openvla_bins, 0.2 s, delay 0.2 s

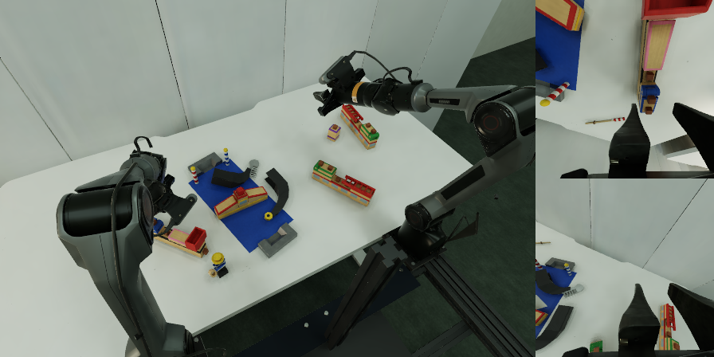R 155 -246 892, -51 -29 81, 69 -71 17, 45. L -292 94 825, -25 52 82, -40 71 -58, 58. Camera 804, 0 -63 -78

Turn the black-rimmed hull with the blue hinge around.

128 128 128 128 128 128 117 127 130 131 128 128 128 148
